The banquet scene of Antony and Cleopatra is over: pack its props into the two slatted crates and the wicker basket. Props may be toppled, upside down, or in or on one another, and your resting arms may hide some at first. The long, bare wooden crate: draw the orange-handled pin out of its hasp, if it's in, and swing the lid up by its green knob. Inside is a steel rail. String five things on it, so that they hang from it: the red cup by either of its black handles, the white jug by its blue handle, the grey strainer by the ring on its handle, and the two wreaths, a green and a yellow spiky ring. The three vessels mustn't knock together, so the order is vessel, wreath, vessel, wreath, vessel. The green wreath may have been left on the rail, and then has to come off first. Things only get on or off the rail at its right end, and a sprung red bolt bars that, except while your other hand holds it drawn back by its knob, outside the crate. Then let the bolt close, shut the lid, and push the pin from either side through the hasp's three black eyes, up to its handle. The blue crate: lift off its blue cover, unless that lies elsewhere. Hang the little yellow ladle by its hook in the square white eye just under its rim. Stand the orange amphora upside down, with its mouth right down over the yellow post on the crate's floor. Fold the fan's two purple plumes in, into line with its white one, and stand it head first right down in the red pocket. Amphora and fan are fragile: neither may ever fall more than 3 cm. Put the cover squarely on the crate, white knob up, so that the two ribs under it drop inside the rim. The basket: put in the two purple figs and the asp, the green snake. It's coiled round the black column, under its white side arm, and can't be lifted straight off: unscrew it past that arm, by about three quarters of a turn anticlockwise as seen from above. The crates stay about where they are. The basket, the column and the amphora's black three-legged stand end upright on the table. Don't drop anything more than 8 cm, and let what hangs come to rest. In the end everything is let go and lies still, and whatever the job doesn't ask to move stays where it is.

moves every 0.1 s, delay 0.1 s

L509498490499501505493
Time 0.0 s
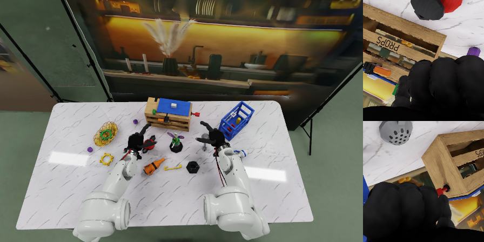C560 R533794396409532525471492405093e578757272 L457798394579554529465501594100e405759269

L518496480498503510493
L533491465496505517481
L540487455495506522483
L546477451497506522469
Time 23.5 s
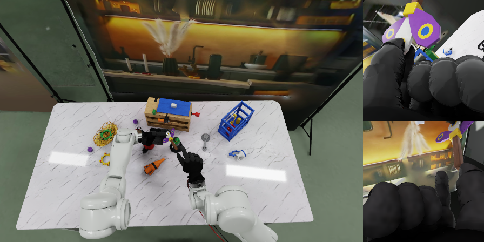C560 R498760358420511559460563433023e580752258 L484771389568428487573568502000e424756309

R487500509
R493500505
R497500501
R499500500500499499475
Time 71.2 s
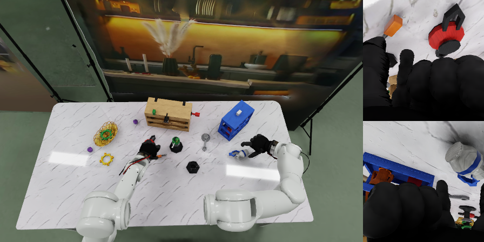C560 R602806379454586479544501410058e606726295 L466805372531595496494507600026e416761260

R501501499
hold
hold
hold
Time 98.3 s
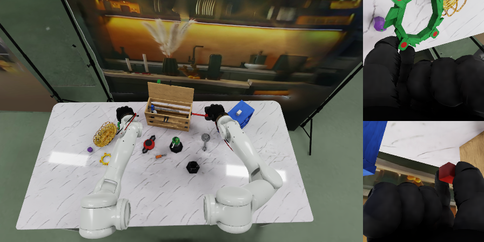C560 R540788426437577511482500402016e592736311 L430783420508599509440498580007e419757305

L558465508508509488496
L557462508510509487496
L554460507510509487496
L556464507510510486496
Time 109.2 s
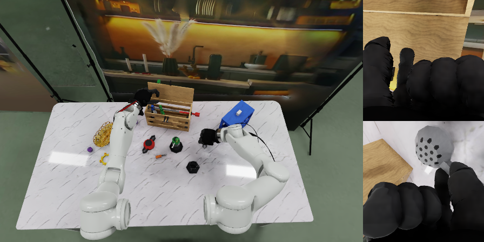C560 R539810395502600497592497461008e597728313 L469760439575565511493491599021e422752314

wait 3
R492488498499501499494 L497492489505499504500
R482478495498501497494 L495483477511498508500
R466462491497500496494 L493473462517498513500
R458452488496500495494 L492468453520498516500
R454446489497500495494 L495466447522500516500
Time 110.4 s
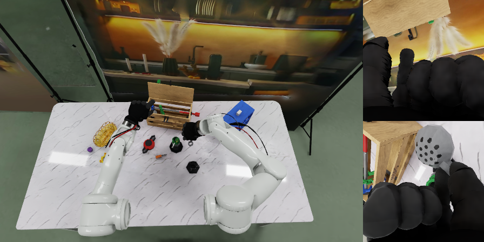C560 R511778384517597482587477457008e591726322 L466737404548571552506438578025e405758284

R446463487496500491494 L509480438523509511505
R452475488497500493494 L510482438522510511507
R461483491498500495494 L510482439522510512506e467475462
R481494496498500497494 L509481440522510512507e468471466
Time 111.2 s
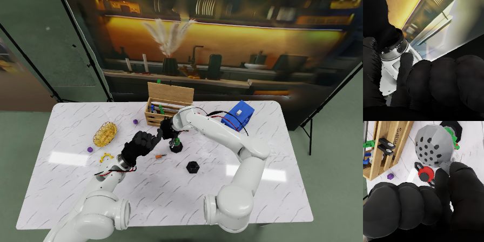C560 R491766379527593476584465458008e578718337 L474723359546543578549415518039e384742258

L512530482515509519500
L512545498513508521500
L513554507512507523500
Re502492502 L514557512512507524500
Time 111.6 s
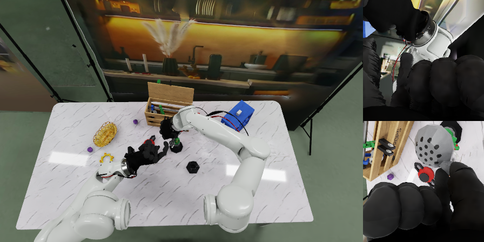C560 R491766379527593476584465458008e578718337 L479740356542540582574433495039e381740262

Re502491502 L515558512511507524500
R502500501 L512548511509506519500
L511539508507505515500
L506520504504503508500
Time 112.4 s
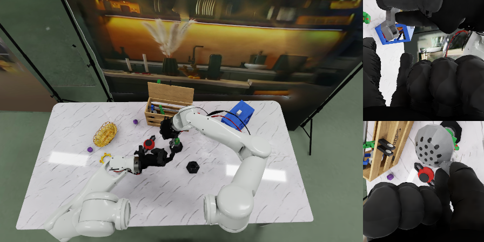C560 R491766379527593476584465458008e579716338 L484761361536540584590462479039e383744274

hold
L508504510500501500500
L514507521499503500500
L514508524
L511507523
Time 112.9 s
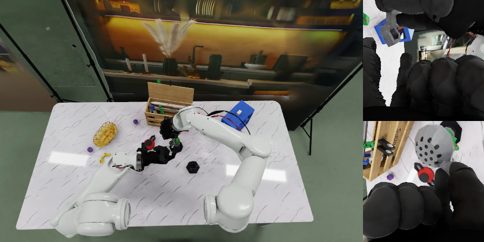C560 R491766379527593476584465458008e579716338 L488764367539541583589462477039e387747278

L506505512
L501502504
L500501500500500500460
L500501500500500500460
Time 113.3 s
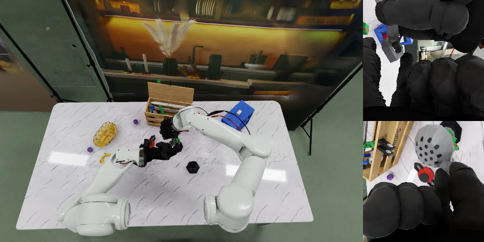C560 R491766379527593476584465458008e579716338 L490765370539541583589462477032e389750281

L500500500500500500479
L500500500500500500479
L500500500500500500479
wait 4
R500500500500500500523
R500500500500500500523
R500500500500500500514
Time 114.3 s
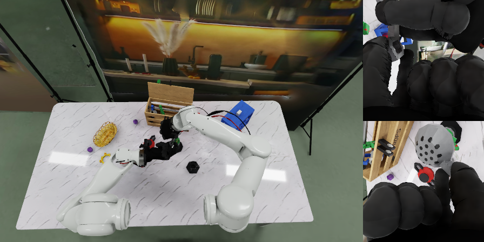C560 R491766379527593476584465458023e579716338 L490765370539541583589462477024e390750281

hold
hold
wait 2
R496488503
R493476506
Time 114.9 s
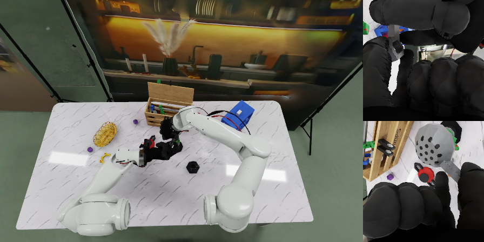C560 R491765379527593475584465458025e579715338 L490765370539541583589462477024e390750281

R499470520502508504500
R508471530504516509500
R520485534504522512500 L503498508495496498490
R525497532504524513500 L506495517490491497490
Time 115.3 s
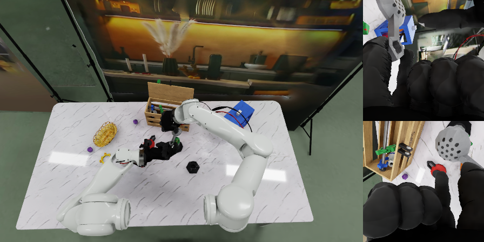C560 R492755389511596475577476442025e581713337 L490765371537543582590460480024e391751282

R529507529502525513500 L509491526485486494490
R529508529502525514500 L511488531482484492490
R532512530501525514505 L512487532481483492490
R534515530500525514505 L511487533481482492490
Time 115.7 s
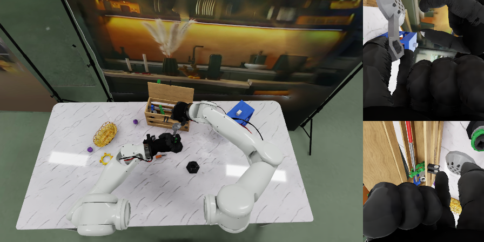C560 R503757401483596479555491417027e590718329 L493763382524561576586451512024e401756285

R537521531499526514506 L512486533481483492490
R539524531499526514500 L512485533481483492490
R539528529499525513500 L512484534481482492490
R538528528499525514500 L512483534481482492490
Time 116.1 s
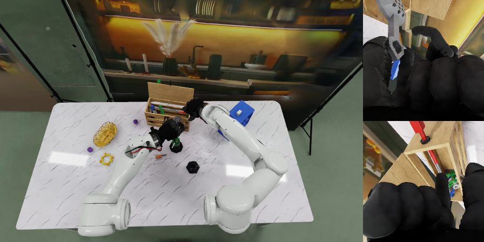C560 R517765415457590490523499403032e594723321 L498758396514579560573451548024e419761291

R537529526499525514500 L513483534481483491490
R537529526500525514500 L512484534481483491490
R530525521500521512500 L512487534480483491490e555487528
R523522516500516510500 L513488534480483491490e548481531
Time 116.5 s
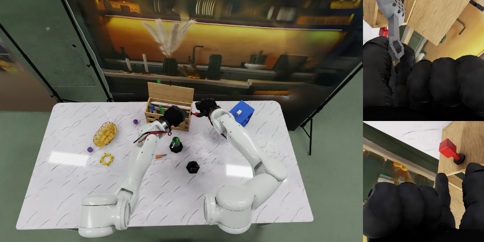C560 R531776425440580507489501401032e594729317 L502754409512592538552462577024e442759300

R512512508500509505500e494513495 L512491535481482492490
R505505502500503501500e496507497 L513492534481482492490
L514495533480483492490e527467538
L513495534480483492490e516463542
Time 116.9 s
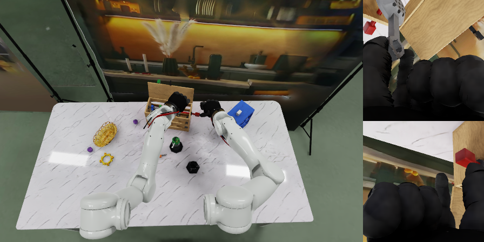C560 R534779427437577512481500402032e593732315 L507752422517598513526483595024e458749313

L508496530483486495490
L510495524486489495490
L505497513493494497490e500482518
L502498504e494495508
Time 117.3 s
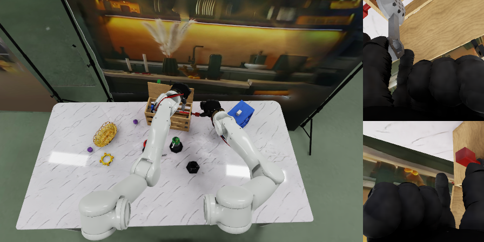C560 R534778427437577512481500402032e593732315 L510751432524597498509500600024e462738324

L497501502
hold
hold
hold
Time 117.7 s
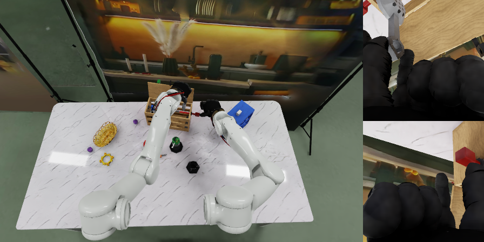C560 R534778427437577512481500402032e592733316 L509751432522597498509500600024e461737325

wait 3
R495506501
R489512502
R485519502499501500500
R485522502
R488519501
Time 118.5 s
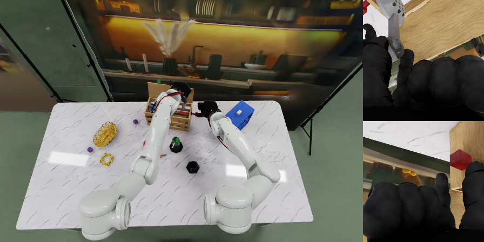C560 R528784429437576513481501402032e589735317 L509751432522597498509500600024e461737325

R492515500
R496509500
R499505499
R501502500500501499466
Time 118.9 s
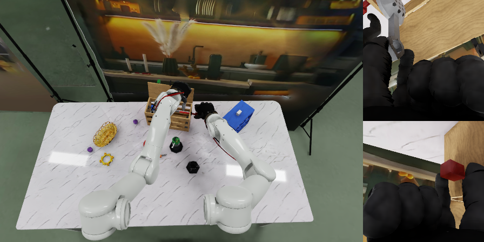C560 R526787429437576513481500402032e586737318 L509751432522597498509500600024e461737325

R501502500500501499466
R500502499500500500486
R501501499499500500486
R501501499499500500486
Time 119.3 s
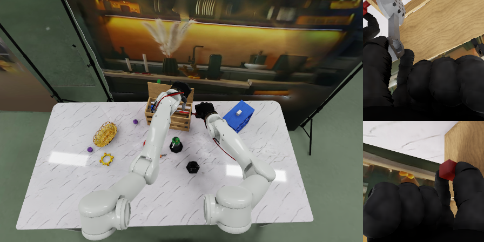C560 R526787429437577513480501402016e586737318 L509751432522597498509500600024e461737325

hold
hold
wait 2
R509501498
R518501496
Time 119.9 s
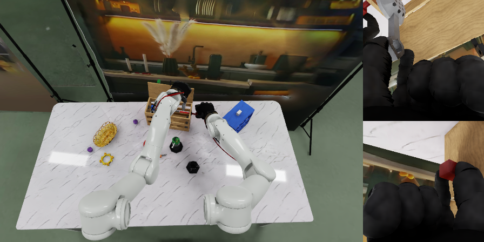C560 R527787429437577513480500402016e587736318 L509751432522597498509500600024e461737325

R525501494 L501509499499502500490
R528501493 L502517498499504501490e482504506
R527501494 L501532499499503501490e477509504
R525501494 L496542501
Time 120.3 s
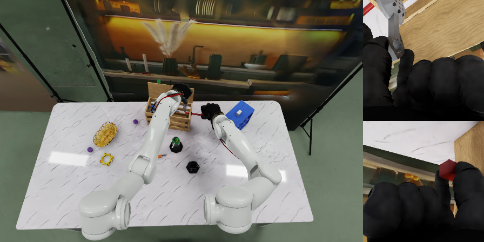C560 R537787427437577513480500402016e592734314 L510757432523597497512500599023e457739325

R514501496 L499547498
R505501498 L500547498
L499547498e489507498
L499547498e488505500
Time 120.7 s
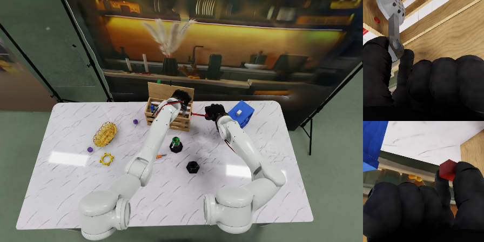C560 R541787426437577513480500402016e594733312 L510774432523597497512501599023e453742324

L492538500
L489527500
L485516502
L484512502
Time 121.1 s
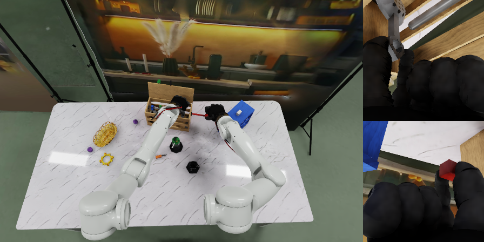C560 R541787426437577513480500402016e594733312 L507785433522598496513501599023e450743324

L489506502
L496503500
hold
hold
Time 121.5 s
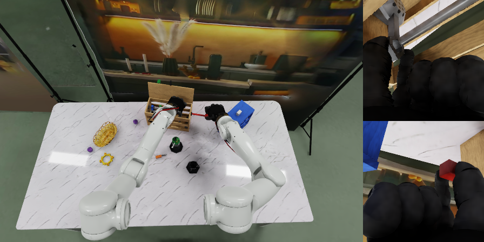C560 R541787426437577513480500402016e594733312 L503787433521598496512501599023e447744324

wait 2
L497500499
L493500500
L488500501
L486500502
L479500504
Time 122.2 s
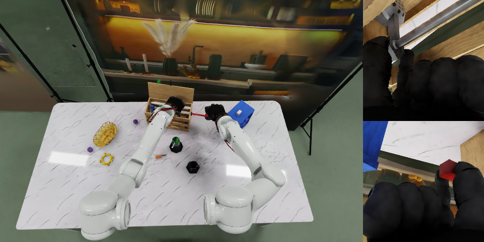C560 R541787426437577513480500402016e594733312 L500787433522598496513501599023e445745324

L473501506
L465501508
L461500509
L462500508
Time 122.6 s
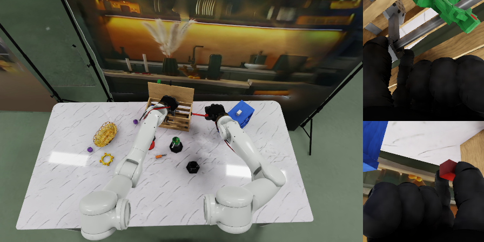C560 R541787426437577513480500402016e594733312 L488787435522598496513501599023e440746324

L467500507
L482499504
L493500502
hold
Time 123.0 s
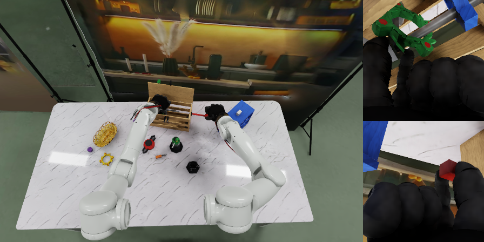C560 R541787426437577513480500402016e594733312 L479787437522598496512501599023e435746324

hold
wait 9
L500500500500500500519
L500500500500500500519
L500500500500500500516
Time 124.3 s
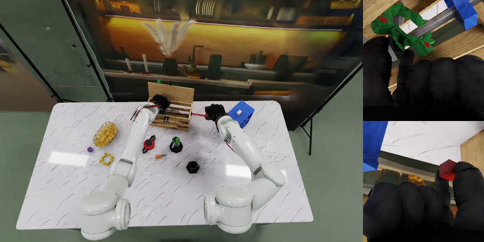C560 R541787426437577513480500402016e594733312 L479787437522598496513501599034e435746324

hold
hold
hold
hold
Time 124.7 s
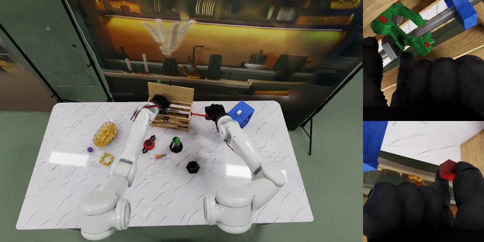C560 R541787426437577513480500402016e594733312 L479787437522598496513501599036e435746324

L499487500
L498474501
L488457496501498502500
L478449489501496505500
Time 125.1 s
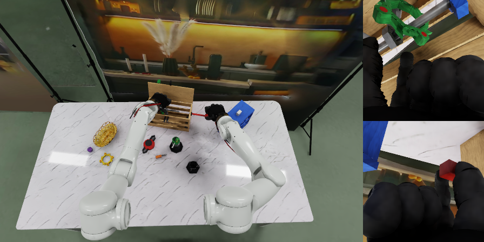C560 R541787426437577513480500402016e594733312 L479781436521598495512503599036e435746324

L464468476500492510500
L453491465499488514500
L448509458498487516500
L450513457498489515500
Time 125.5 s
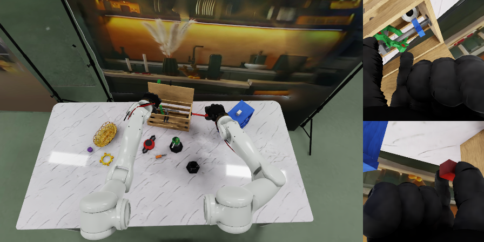C560 R541787426437577513480500402016e594733312 L460772424502600495496505600036e430752315

L452520458498490514495
L453526460498490513495e473514465
L456534460497491511500e473512464
L456537462497492511500
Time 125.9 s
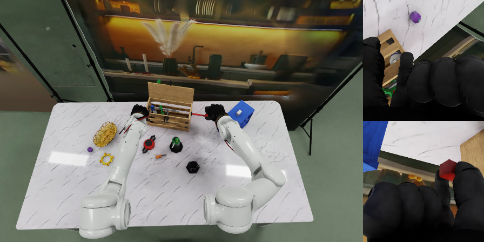C560 R541787426437577513480500402016e594733312 L443779409486599491482506598035e422758303

L456539461496492511495
L456538461497492511495
L455535460498491512500
L454534459498491512500
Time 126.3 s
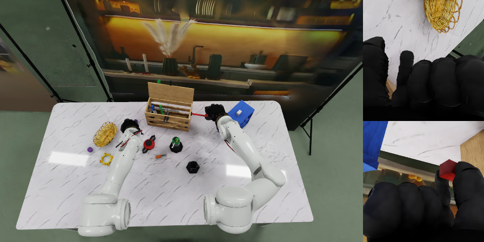C560 R541787426437577513480500402016e594733312 L423795393470594485468505594029e413761287

L455534459498491511500
L453533459498491512500
L460527466498492510500
L469522472498494508500
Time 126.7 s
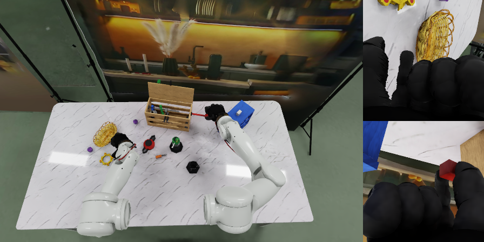C560 R541787426437577513480500402016e594733312 L406807378458588478456501590029e408760275

L483512485499496504500
L494505493
hold
hold
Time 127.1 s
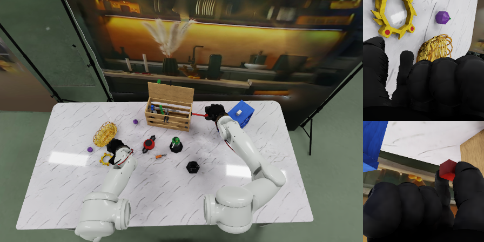C560 R541787426437577513480500402016e594733312 L401810374456586476453500588029e406760271

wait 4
L497510499
L493521497
L492524495499501500500
L493521495
L495512498499500500489
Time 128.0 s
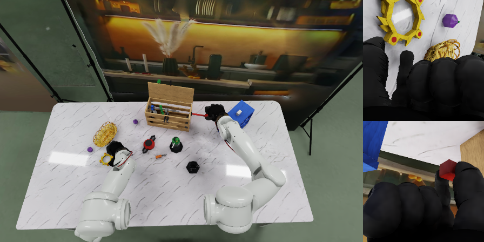C560 R541787426437577513480500402016e594733312 L400817373456587477454500589029e406760270

L497506499499500500489
L499502500500500500494
L499502500
L499501501500500500484
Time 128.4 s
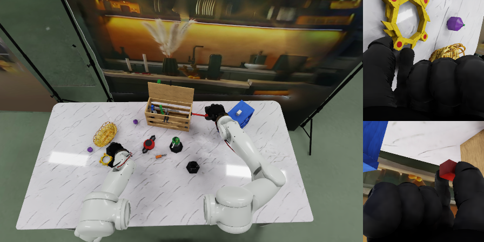C560 R541787426437577513480500402016e594733312 L399819372456587476453501588017e406760270

L500501501500500500485
L500500501500500500495
L500500501500500500495
L500500500500500500495
L500491500
L500482500
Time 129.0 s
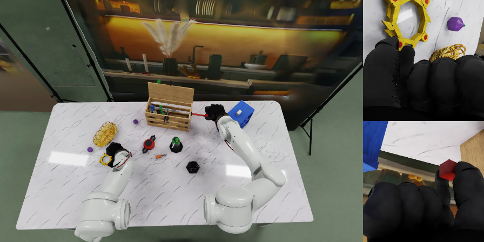C560 R541787426437577513480500402016e594733312 L399818372456587476453501588008e406759270

L499477501
L499477500
L499486500
L499495500
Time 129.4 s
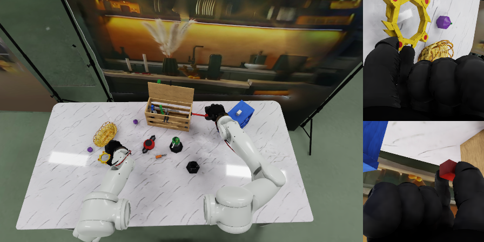C560 R541787426437577513480500402016e594733312 L399810373456587476453501588008e405759270

hold
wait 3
L511494506501501496495
L522487512502501492495
L537477521505501486495
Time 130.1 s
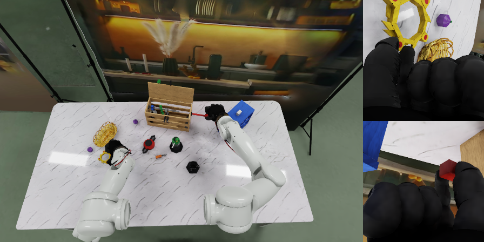C560 R541787426437577513480500402016e594733312 L403809374461589477454503589008e406759271

L547471527506501481495
L550466530507502481495
L549463530507502482495
L549462529507502482495
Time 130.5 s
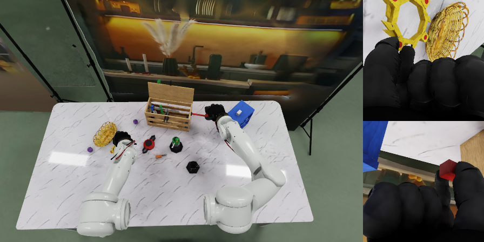C560 R541787426437577513480500402016e594733312 L422797385485598485458508590008e413762278

L548461529508502483495
L547460528509502484495
L547460528509502483495
L547459528508502483495
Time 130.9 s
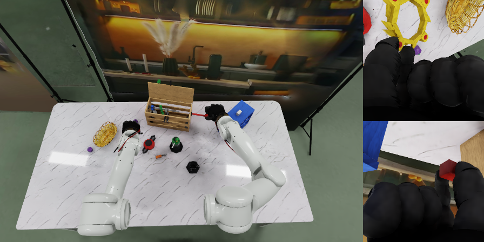C560 R541787426437577513480500402016e594733312 L441782396508600496462507592008e422763287

L546459528508502484495
L547460528509502484495
L547460527509502484495e520495524
L550463527507503484495e521493525
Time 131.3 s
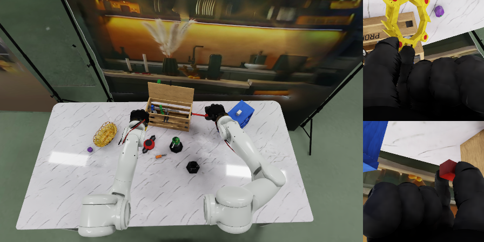C560 R541787426437577513480500402016e594733312 L459767406531595507466504594008e431762296

L551466528506504484495
L555475528504505484495
L556482528502506484495
L559491528500508484495
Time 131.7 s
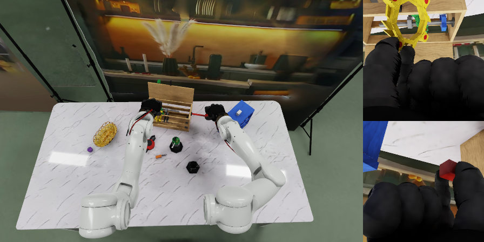C560 R541787426437577513480500402016e594733312 L478757416550586510473504596008e439759304

L558497528499508485495
L557504527497509487495
L557506526497509487495e514477530
L538521518498506491495e504486519
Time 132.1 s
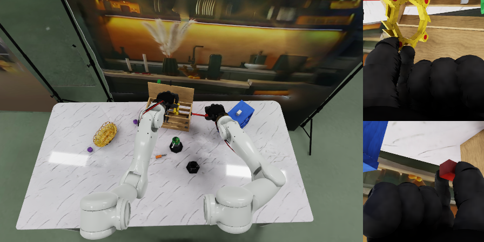C560 R541787426437577513480500402016e594733312 L504756429570571500489511599008e448752314

L519538510499503497495
L507547503
L503546500
L498536499
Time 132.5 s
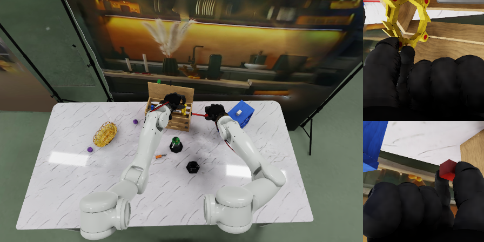C560 R541787426437577513480500402016e594733312 L509771432572569499491511599008e448750317

L493528499
L495513501e491500502
L498505500e493500503
hold
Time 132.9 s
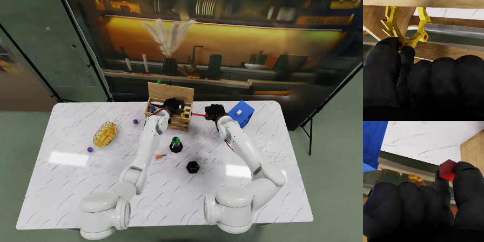C560 R541787426437577513480500402016e594733312 L507779432572569498491512599008e447750317

L501498501
hold
hold
hold
